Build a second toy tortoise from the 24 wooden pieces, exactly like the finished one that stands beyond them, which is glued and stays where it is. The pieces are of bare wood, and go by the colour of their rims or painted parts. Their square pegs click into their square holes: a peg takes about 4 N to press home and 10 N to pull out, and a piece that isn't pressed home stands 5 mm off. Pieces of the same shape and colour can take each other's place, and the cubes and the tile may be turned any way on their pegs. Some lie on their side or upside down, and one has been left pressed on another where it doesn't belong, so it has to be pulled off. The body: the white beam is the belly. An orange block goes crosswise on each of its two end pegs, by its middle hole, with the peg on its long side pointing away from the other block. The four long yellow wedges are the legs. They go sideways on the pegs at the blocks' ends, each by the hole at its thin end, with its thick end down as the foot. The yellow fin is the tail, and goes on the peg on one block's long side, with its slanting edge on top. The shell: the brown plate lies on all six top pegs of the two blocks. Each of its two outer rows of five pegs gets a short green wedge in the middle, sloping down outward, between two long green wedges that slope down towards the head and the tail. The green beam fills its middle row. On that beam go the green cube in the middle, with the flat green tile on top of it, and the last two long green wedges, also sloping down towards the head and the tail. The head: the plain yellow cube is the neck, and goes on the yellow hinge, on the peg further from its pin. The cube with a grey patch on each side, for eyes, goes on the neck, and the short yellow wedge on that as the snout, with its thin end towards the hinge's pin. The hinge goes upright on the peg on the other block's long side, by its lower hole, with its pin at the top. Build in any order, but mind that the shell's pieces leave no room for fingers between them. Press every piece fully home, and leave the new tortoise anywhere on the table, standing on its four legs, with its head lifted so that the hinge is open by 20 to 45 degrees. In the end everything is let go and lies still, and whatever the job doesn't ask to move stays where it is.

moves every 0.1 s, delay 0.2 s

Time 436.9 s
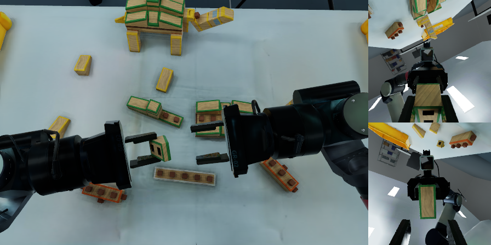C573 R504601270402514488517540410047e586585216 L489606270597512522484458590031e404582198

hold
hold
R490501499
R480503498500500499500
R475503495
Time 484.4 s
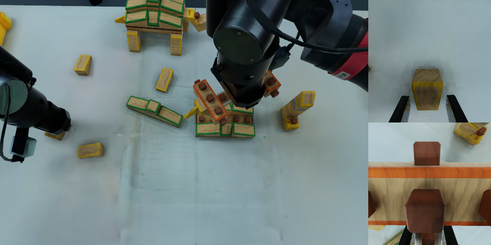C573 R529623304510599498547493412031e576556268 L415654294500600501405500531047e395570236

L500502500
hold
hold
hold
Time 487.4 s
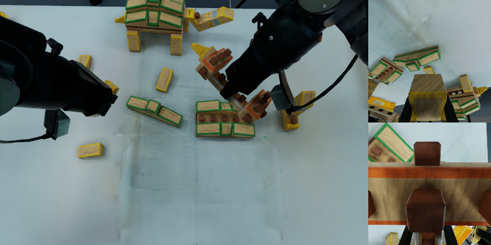C573 R524619303450583474443446439031e582562261 L463614301537589527427509568031e397571238

R498499499493508503490 L560469510515511491490
R498499500496504502490 L559475509517512491490
L558480509519512491490
L546495508513508494490
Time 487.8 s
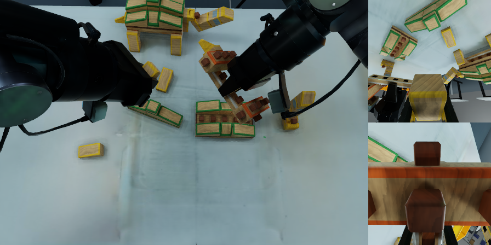C573 R524618303442576472437436456031e582564260 L486601305553576537440502580031e407577243

R498499500 L536505510507505496490e527514502
R499499500 L522510510503503498490e521510501
R499499500 L515509507
L506506504
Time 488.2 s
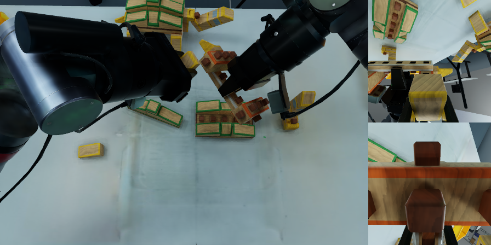C573 R524619303441576472437435457031e582564260 L503600309563565543449493586031e416581244

L503501501
hold
hold
L503502503
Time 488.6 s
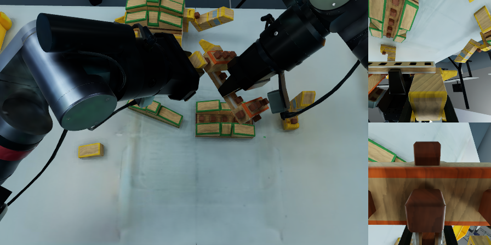C573 R524619303441576472437435457031e582564260 L506602310564564543450493586031e419583245

L507505504
L506503503
L502501501
hold
hold
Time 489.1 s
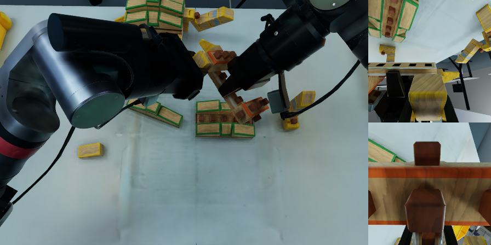C573 R524618303441576472437435457031e582564260 L508603311563565542450493586031e421583245

hold
L501501501
L503502501
L504502501
L504502501
L503502502
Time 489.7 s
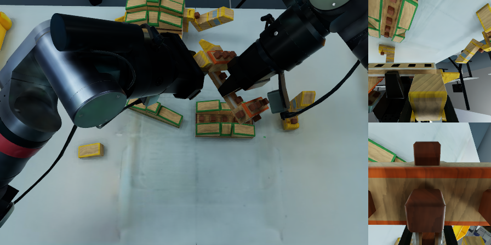C573 R523618303441576472437435457031e582564260 L508603311563565543449493586031e421583246

L503503502
L502502501
hold
hold
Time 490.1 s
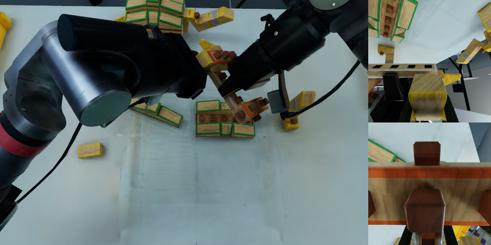C573 R523618303441576472437435457031e582564260 L509604312563564543449493586031e422583246

hold
L502502501
L503503502
L503503502
L503503503
L502502502
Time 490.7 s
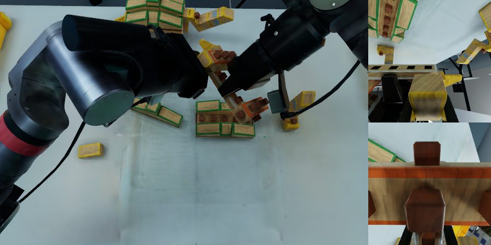C573 R523618303441576472437435457031e582564260 L510605312563564543449493586031e423583246

hold
R499499499 L499500500
R499499499 L498499499
R498499499 L498499499
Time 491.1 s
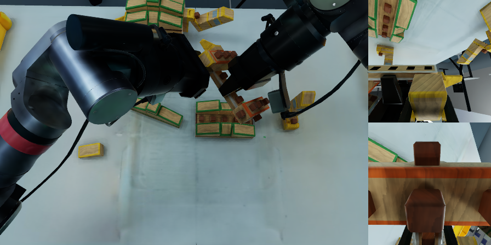C573 R524619303441576472437436457031e582564260 L511606313563565542450493586031e424583246

hold
hold
hold
hold
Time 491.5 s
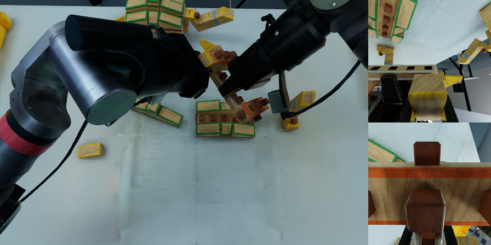C573 R524619303441576472437435457031e582564260 L511605313564564543450493586031e423583246

hold
L500500501500500500517
L500500501500500500517
L500500500500500500515
R503501501
R503501501
R502501501
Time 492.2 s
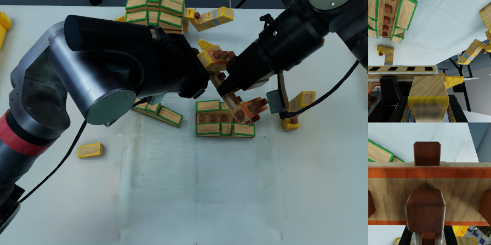C573 R523618303440575472438435457031e582564260 L510605313563565542450493586047e423583246

R502501500
L493493496
L486486491
L471492484498502507500
L460500478496504513500
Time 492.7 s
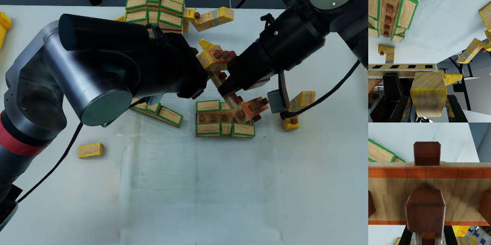C573 R523618303441576472437435457031e582564260 L509603311564564542450493586047e421583246

L449511476495506518500
L444520473494507520500
L443529473493507519500e473490485
L445533473493507517500e477493480
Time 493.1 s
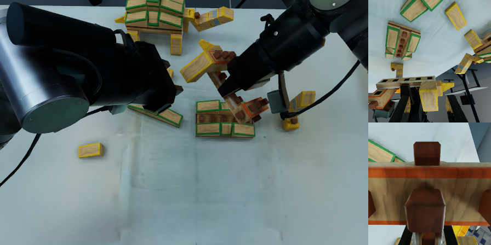C573 R523618303441576472437435457031e582564260 L492605302552578534458489590047e410578245

L446535472492506516500
L446535472492507516500
L447537473492507516500
L446539472492506517500
